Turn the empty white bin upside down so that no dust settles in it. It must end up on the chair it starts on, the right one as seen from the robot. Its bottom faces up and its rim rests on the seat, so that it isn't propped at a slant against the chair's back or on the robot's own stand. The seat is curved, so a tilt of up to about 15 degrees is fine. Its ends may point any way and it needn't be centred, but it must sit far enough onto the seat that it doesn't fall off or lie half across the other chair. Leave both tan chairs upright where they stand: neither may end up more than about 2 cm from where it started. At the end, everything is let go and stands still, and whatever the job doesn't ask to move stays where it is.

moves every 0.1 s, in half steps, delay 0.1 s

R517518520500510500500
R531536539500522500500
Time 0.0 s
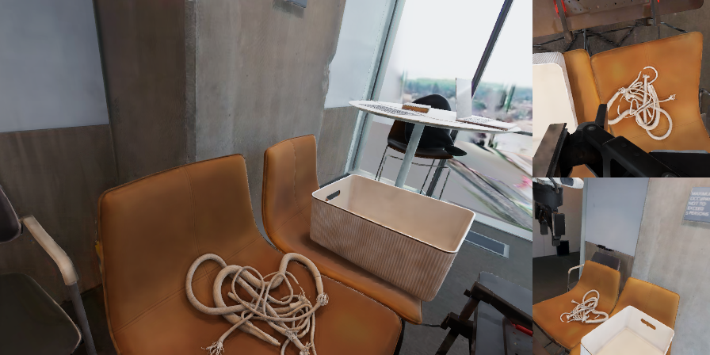C524 R588493331481598491426480435088e680425245

R557566570498540500495
R575588592498552498495
R585602603498560496494
R587610604498562496500
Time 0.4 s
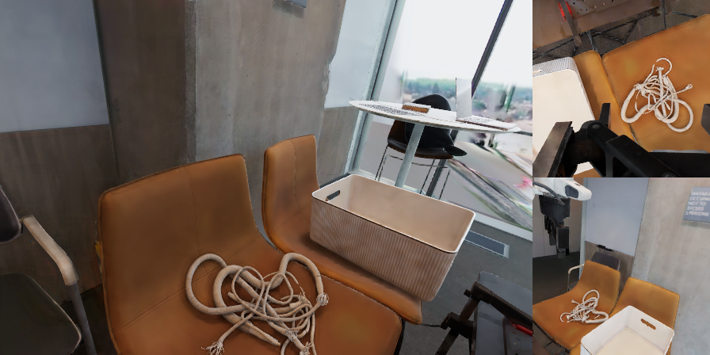C524 R595502340479598494416479450082e678425246

R583612601498564496495
R580614597500566496500
R578618593499566494494
R575620592497568494500
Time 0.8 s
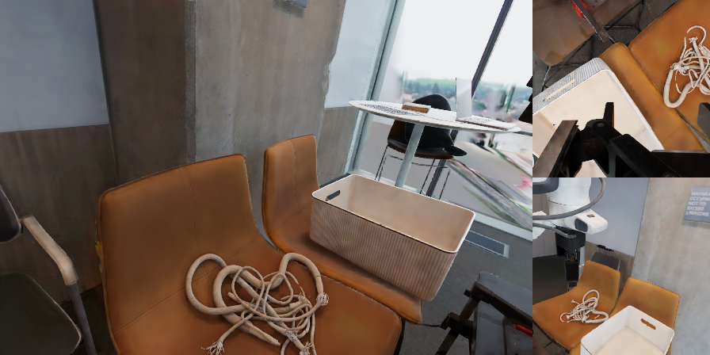C524 R607518354478598499404478480077e672422251

R573622588497568494493
R571626586496570497500
R564630581496570497495
R560632578496572498500
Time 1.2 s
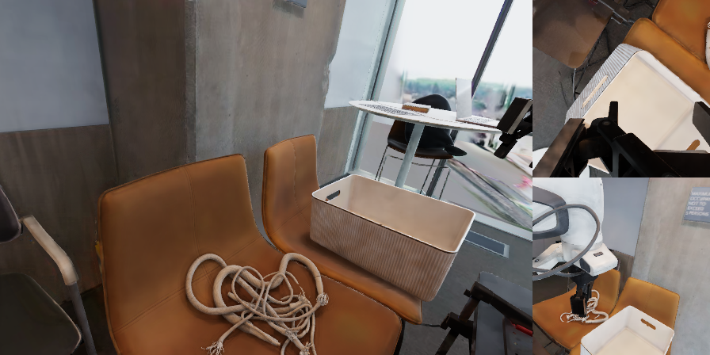C524 R618536367481598505403480513070e665420262

R553636572496572498494
R551640571496574498500
R544630561496568498495
R537618556496562498500
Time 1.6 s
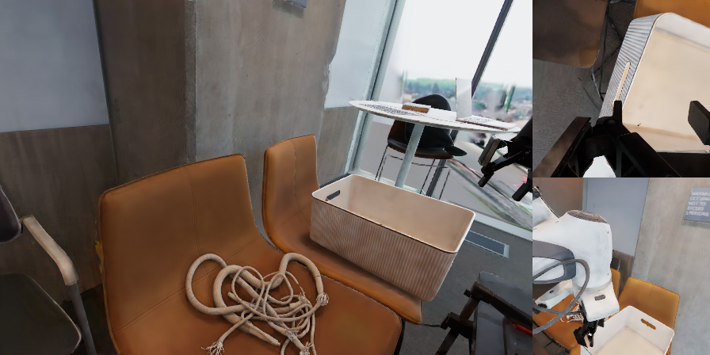C524 R627556376484598510414481547063e656421278

R526590549496548500500
R519566544498538500500
R510538535500524500500
R503516526500516500500
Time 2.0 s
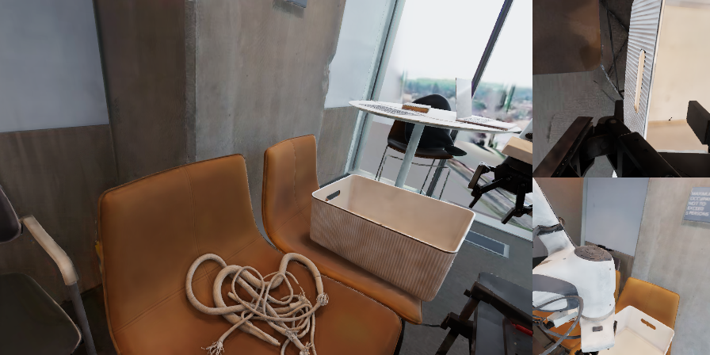C524 R631570381488599511426483566061e649425291

R496502521500510502500
R494496517500506504500
R495494513
R495496511
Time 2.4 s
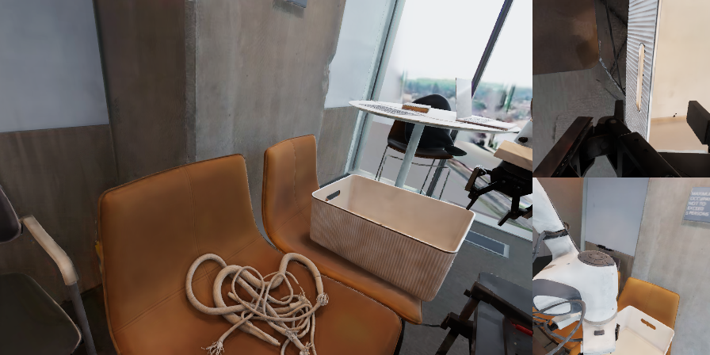C524 R632572382489599512429484568061e647426294

R495496509
R495496509
R495496509
R495496509
R495496509
R497498508
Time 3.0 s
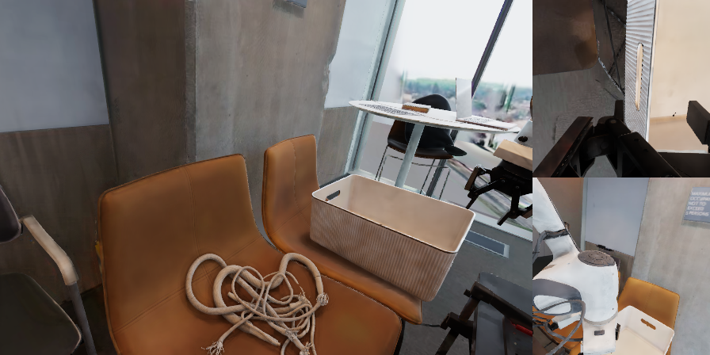C524 R632571383488599512430483569061e647426294

R498500504
hold
hold
hold
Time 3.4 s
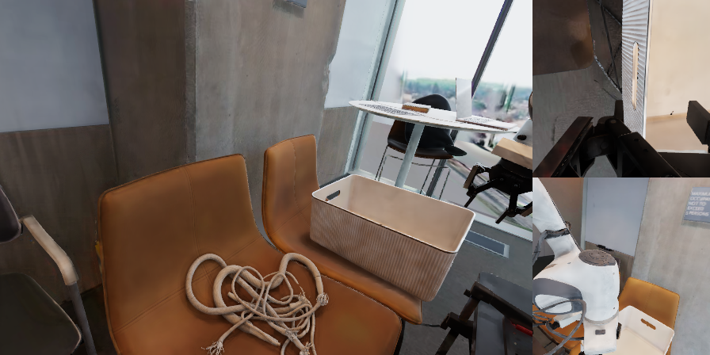C524 R631571383488598512430482570061e647426294

R498524502495498495500
R496546502491498491500
R491578505484498486500
R485604510480500480500
R485612512479500478490
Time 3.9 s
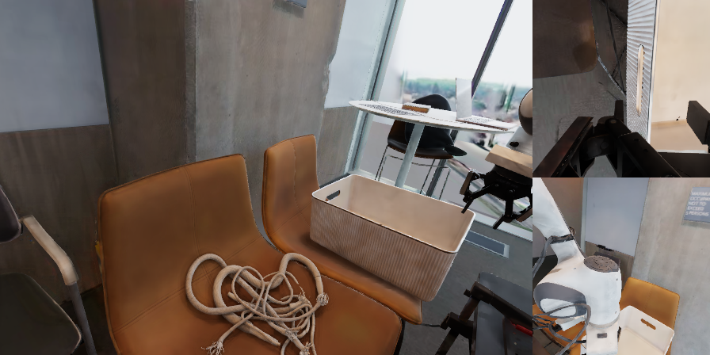C524 R631577383490599508430487570061e644429299

R490612513481500478490
R497594512488500483476
R503574510492500487483
R505544509497502492486
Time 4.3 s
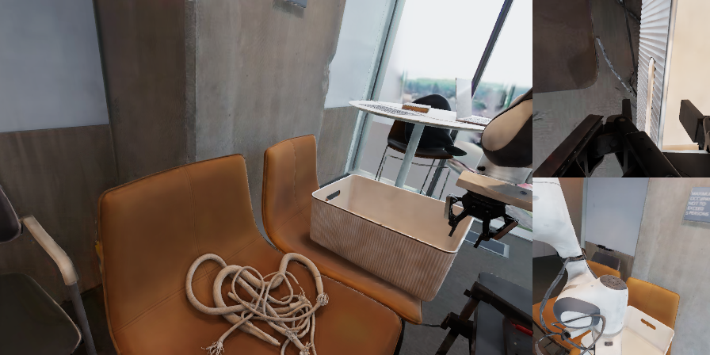C524 R629592383497600499429498570044e636438310

R503520510501502494495
R501502510
R499496508
R499494506
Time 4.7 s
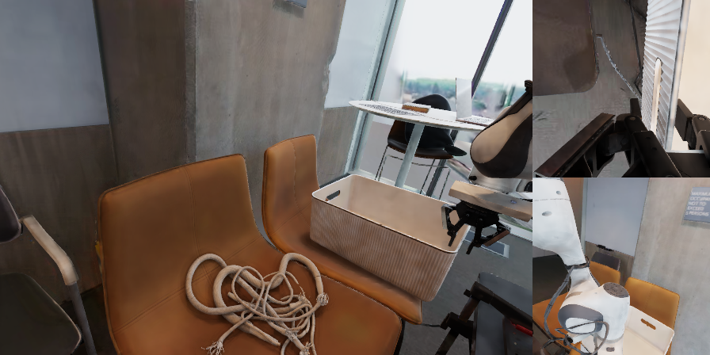C524 R629597384499600498428501570034e634441314

R500494504
R500496504
R500496502
R500496502
R500496502
R500496502
R500496502
R500496502
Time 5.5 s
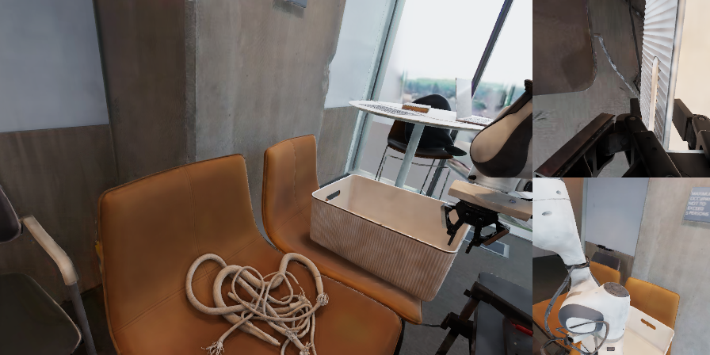C524 R629597384499600498429501570034e634441314

hold
R504498498
R506498497
R506498497
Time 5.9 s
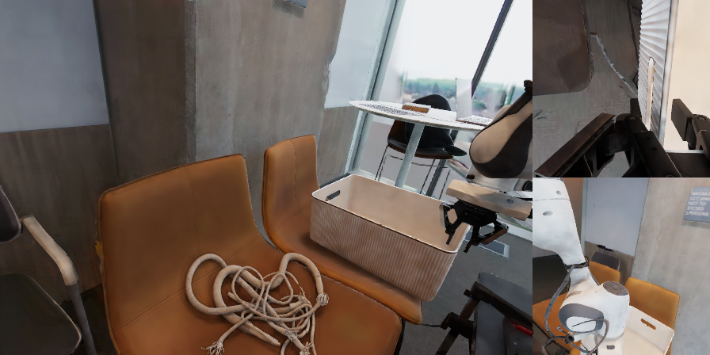C524 R628596385500600499429500571034e634441313

R506498497
R506498497500498498466
R506498497500500498466
R506498497500500500470
R506498497500500500479
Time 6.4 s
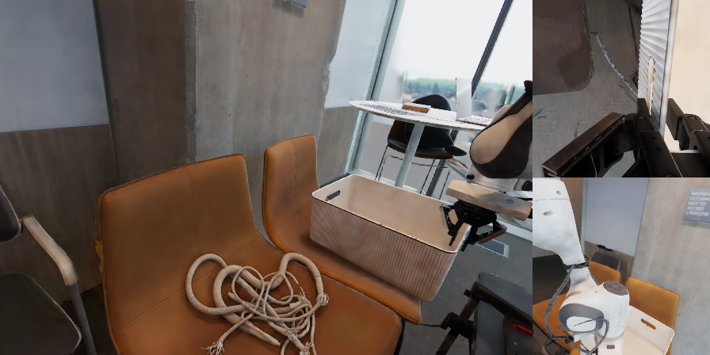C524 R628596385500600499429501570017e634441313

R506498497500500500488
hold
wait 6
R498470500498496498496
R496444502496494497496
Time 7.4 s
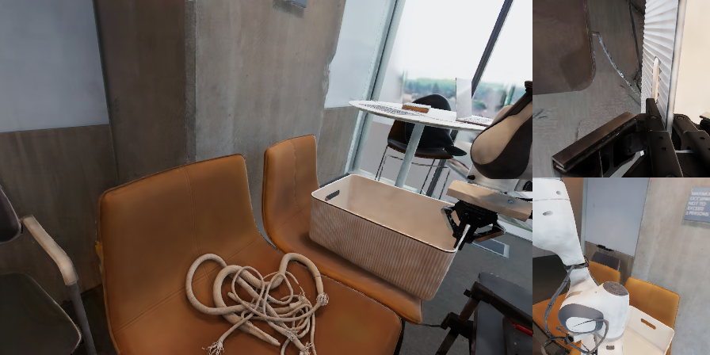C524 R629596385500600499429501571005e634441313

R489394507491488491496
R479350509484484488496
R471320511480480482495
R468306516479476478495
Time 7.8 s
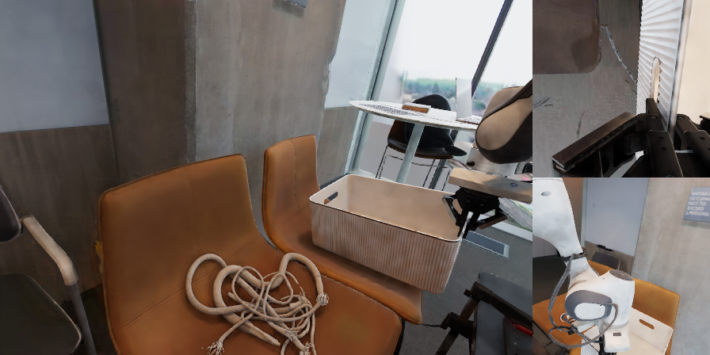C524 R629586386507600495424508565005e634437308

R467308524479470474495
R468314536480468470495
R471326546480464464495
R472338552481460458495
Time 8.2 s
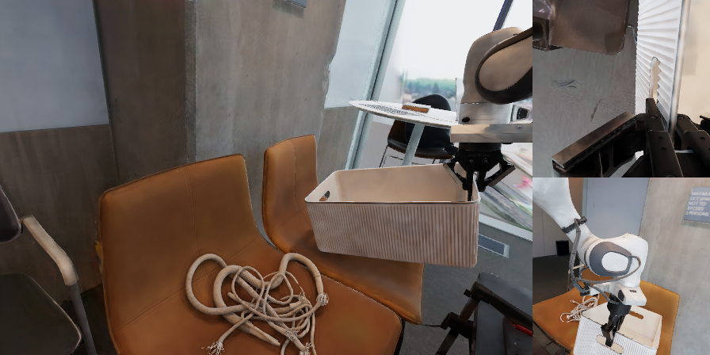C524 R625560387522597486417526549005e636431299

R469354560480456454495
R464366569482454452495
R453384580482452450495
R446398589483452446495
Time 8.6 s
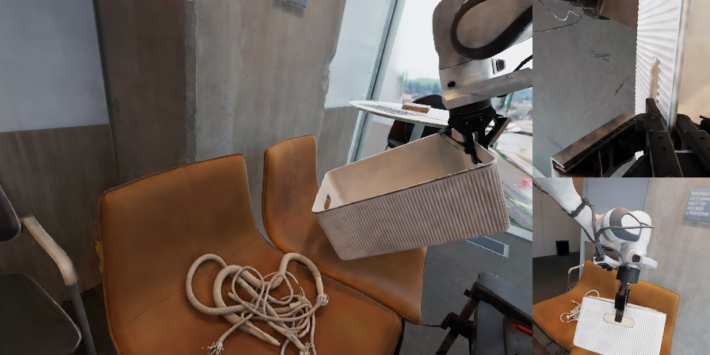C524 R622539393546588485417548529005e631433299

R435410596487452443495
R427418601489452443495
R422428606493452442495
R418432608495452442495
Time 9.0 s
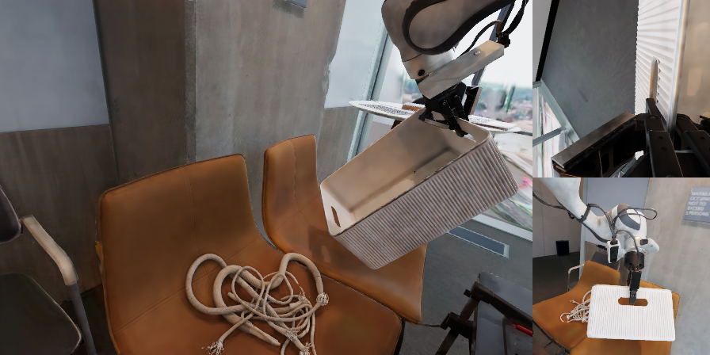C524 R615527404569572496428569507005e619442304

R416442609499452442495
R416448605501454441495
R419458600507454439495
R425464596511454438496
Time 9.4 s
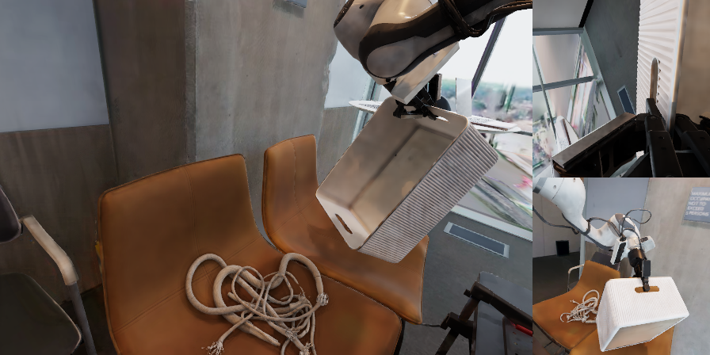C524 R604521418584551517449586492005e607454308

R436470588515454438496
R444476585519452439496
R458478573523450441496
R473480560527450442496
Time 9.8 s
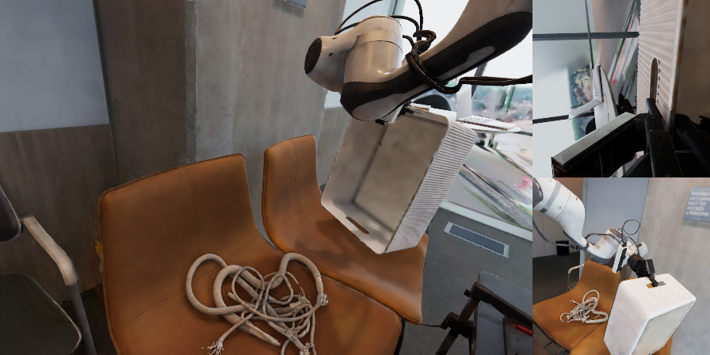C524 R596521431588525541477597491005e599464308

R490480537532450446496
R503480522536450449496
R513482507539450453496
R522484495543448455495
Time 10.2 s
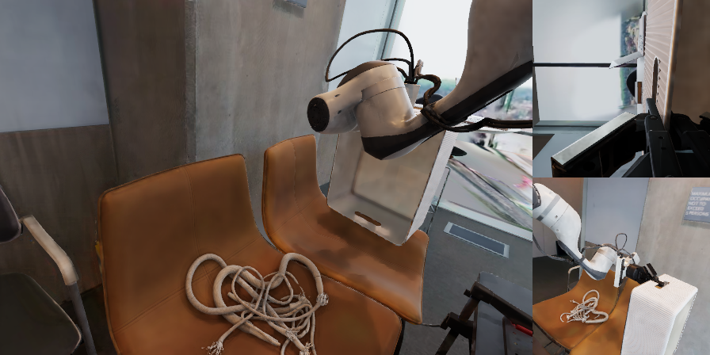C524 R594522438577495564503600504005e595467304

R525490487542454461495
R524494481540458465495
R510494483529472474495
R497490488520482483495
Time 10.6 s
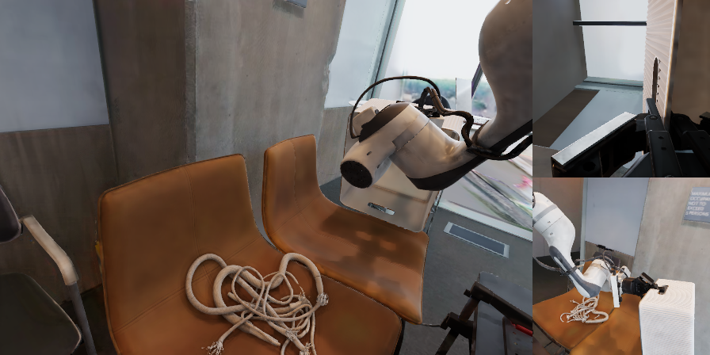C524 R599525437558472576517596523005e592467299

R487488493515490490495
R482486498513494492495
R482492502511496493495
R486500504511498493495
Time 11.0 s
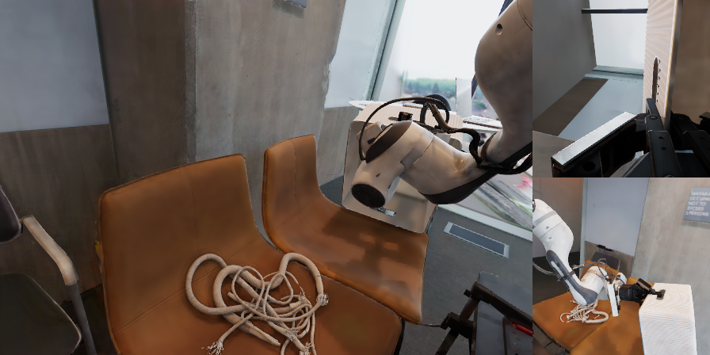C524 R600529436553468578518595526005e590470297

R486506504511498493495
R485510506511498495495
R485512506509500495495
R489518505510500497495
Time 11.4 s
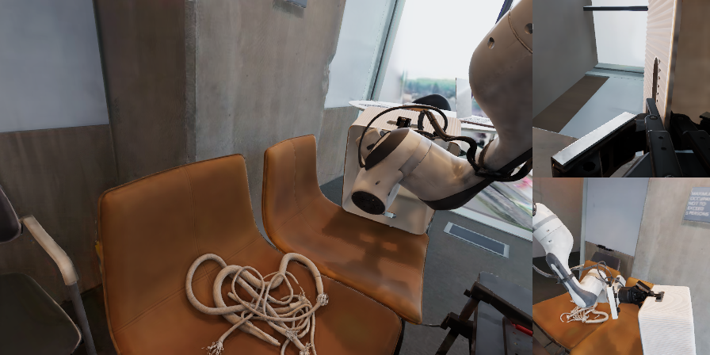C524 R599531436552467579520594527005e589472297

R491516505510500497495
R493516505508500497495
R497514504508500499495
R497514504506502499495
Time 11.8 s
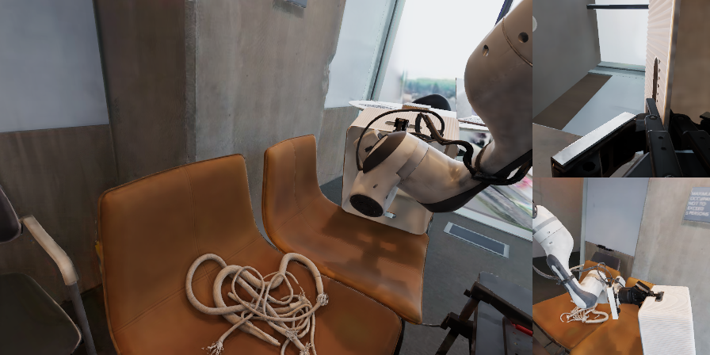C524 R598532436551465579521594528005e588474298

R498514504506502499495
R498514504506502499495
R498514504506502499495
R498514504506502499495
R498514504506502499495
R500514504506502501495
R502512504
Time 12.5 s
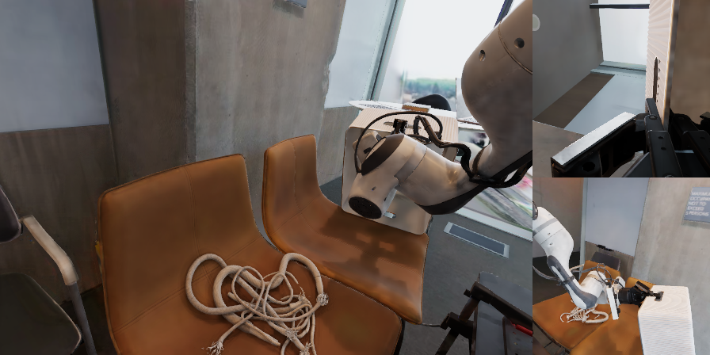C524 R597532436550463578522593530006e588475298

R507512505
R511510505
R512510503
R514510502
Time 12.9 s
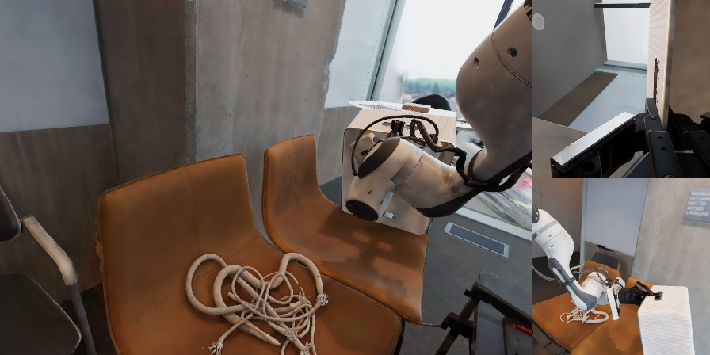C524 R596532436550462578522592531006e587477298

R514510502
R507528487488502514494
R501548472472502521494
R491560459457502531514
R486570447440502541500
R478580432427502547512
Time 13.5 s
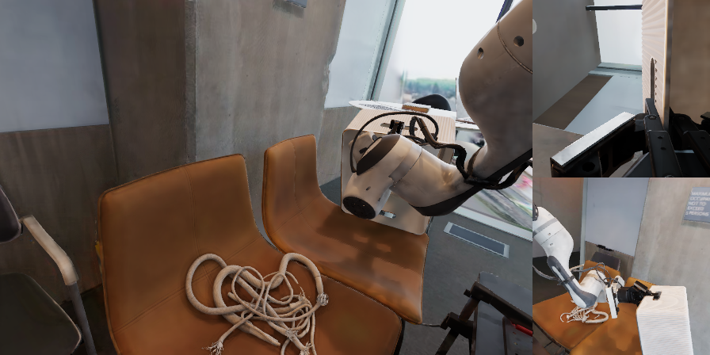C524 R595534435553468579516595527011e588473298

R470580417419500548500
R460588400415498548508
R455600389415496548510
R447612377423494543516
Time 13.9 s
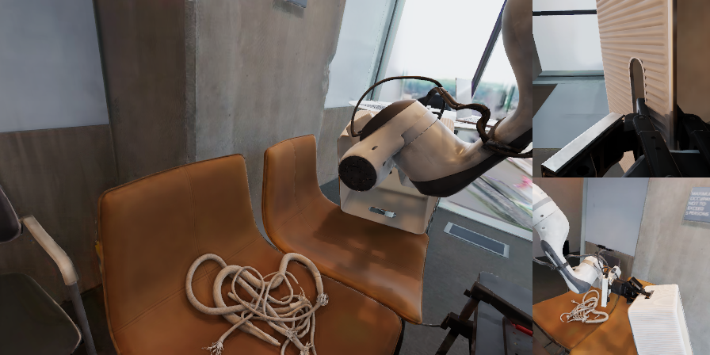C524 R589541427557502582496600500025e595459295

R444616370430494537508
R440632364441492529513
R437632362452494522507
R434628367463494514508
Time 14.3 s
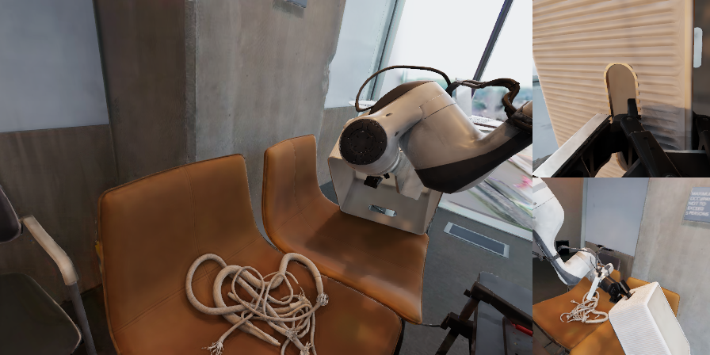C524 R580557412553536577477593472041e600451294

R430626371473494509500
R434630385483494506500
R437636397488494503500
R441640412494494501500
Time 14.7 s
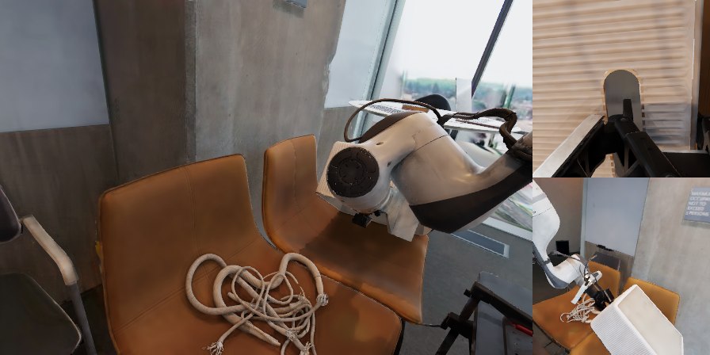C524 R572577394550548572472587461047e596455293

R439638427496494500500
R447632444
R453624459
R463602474
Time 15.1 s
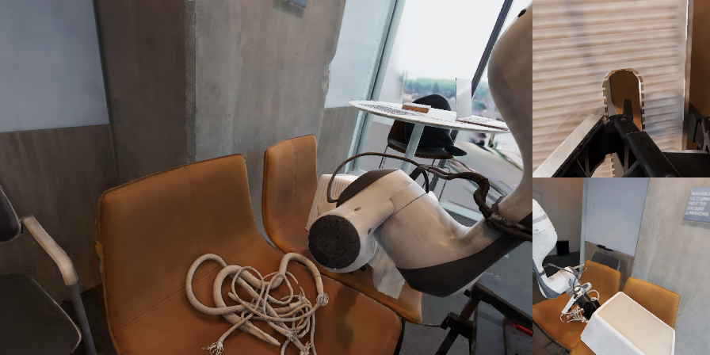C524 R565599381549551571471586458047e588468292

R468582486
R475552495
R478526501
R482504504
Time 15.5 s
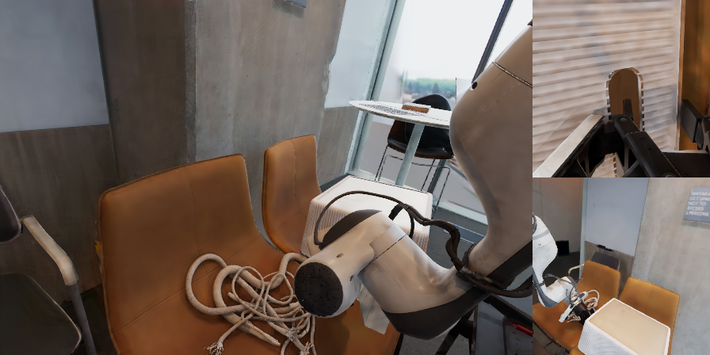C524 R562614378549551571471586458047e584479292

R484490504
R486490504
R488490501
R492490499
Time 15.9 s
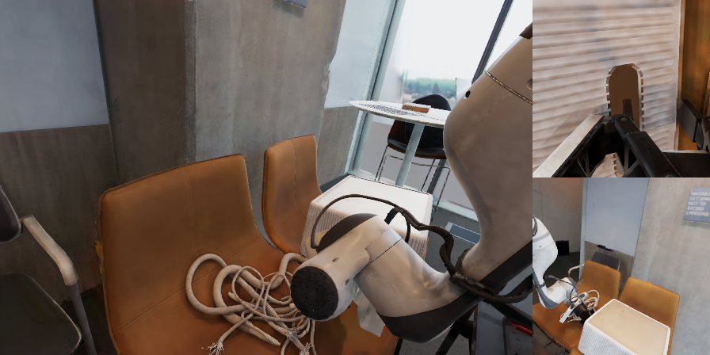C524 R561615378549551571471586459047e583481293

R492492499
R494492497
R494492499
R496492498
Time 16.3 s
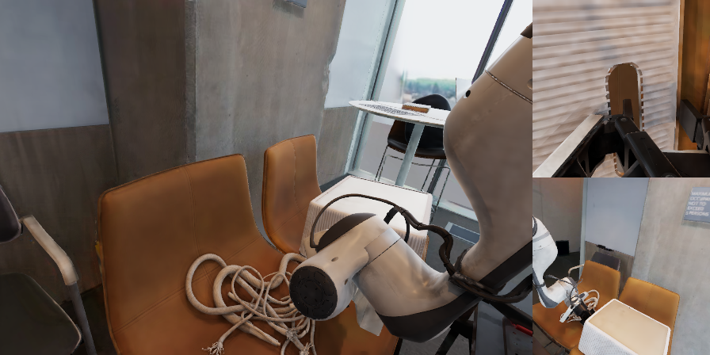C524 R561614378548550572471586459047e583481292

R496494498
R496494498
R496494498
R496494498
R496494498
R496494498
R498494498
R500494498
R502496500
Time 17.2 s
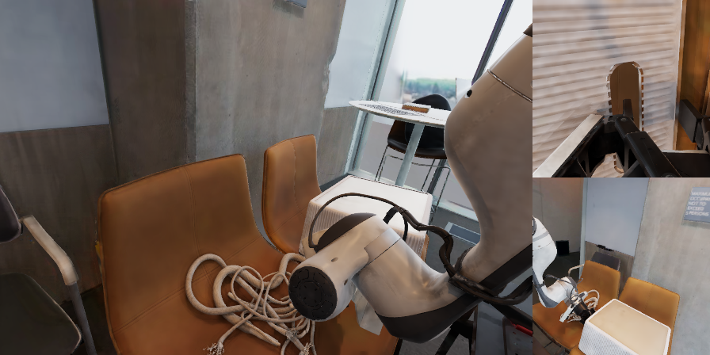C524 R560614378548550572472586458047e583481291

R504496500
R504498500
R504498500
R504498500
R504498500
R504498500
R504498500
R499496492
R494494483
R482484464
R470472447
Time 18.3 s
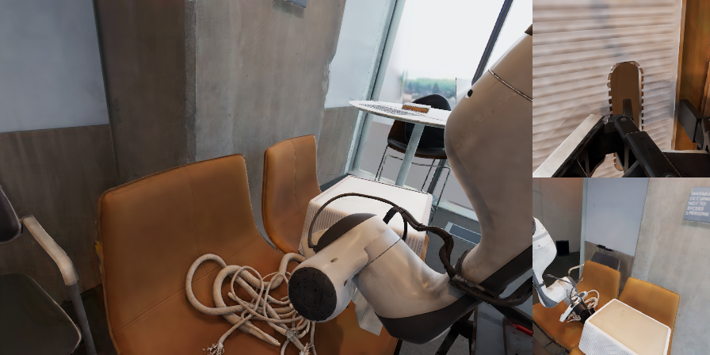C524 R559614378548550572472586458047e582481290

R457452427500500498507
R451436411500502498507
R448418399500502498523
R451408395498502498518
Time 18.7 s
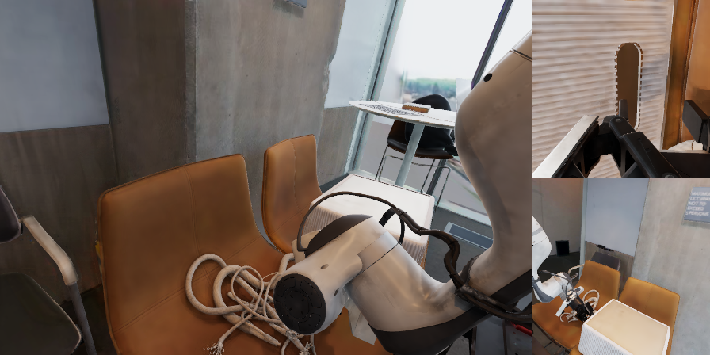C524 R552609370547550573472587459055e582478285

R465406408498502498531
R479408422498504498522
R498434448498504498514
R510462467496504498505
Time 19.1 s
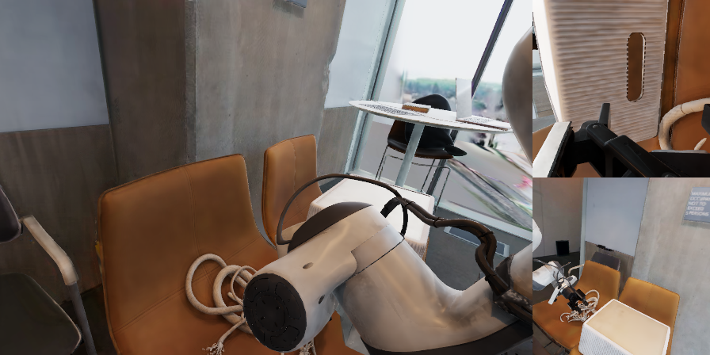C524 R543596358547549573472587459086e583471279

R518484480
R520496485
R519500488
R515498488
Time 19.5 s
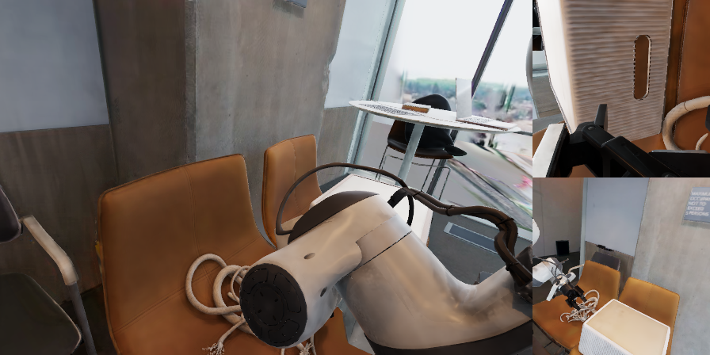C524 R543593356547549573473587459088e584468278

R511496489
R505494491
R501494494
hold
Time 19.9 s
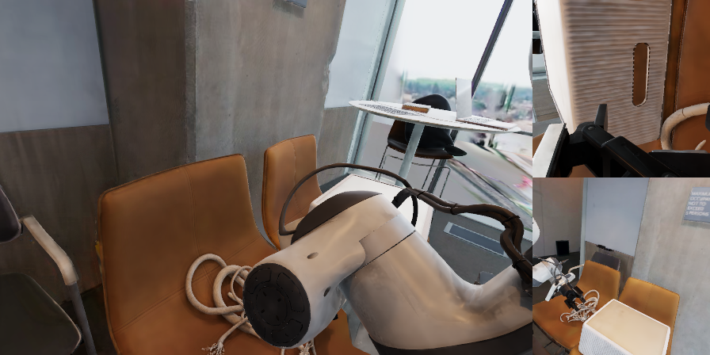C524 R545593355548550572473587458088e584467279

hold
hold
R500504502
R498504504
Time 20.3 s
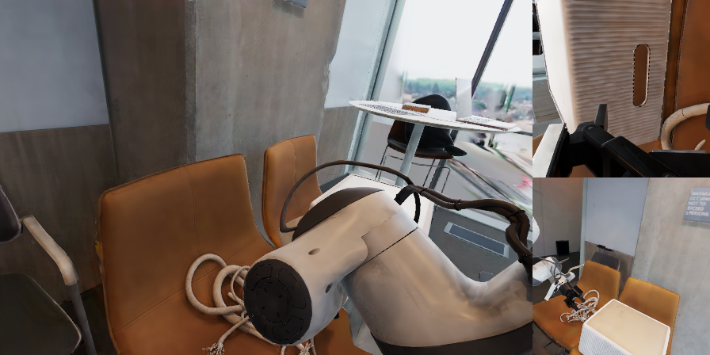C524 R545592355549551571472586458088e585466279

R498502504
R497502504
R497502504
R497502504
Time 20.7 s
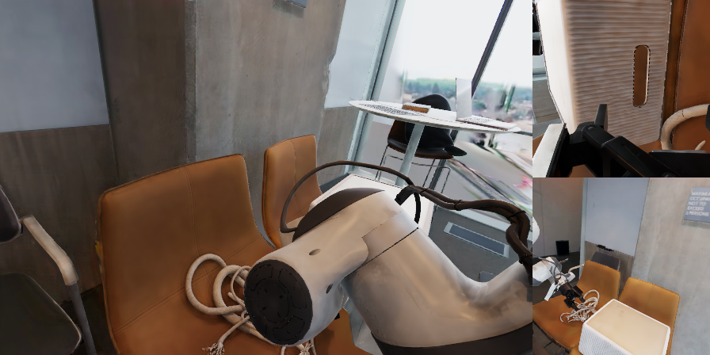C524 R545592354549551571472586458088e585466279

R497502504
R497502504
R497502504
R497502504
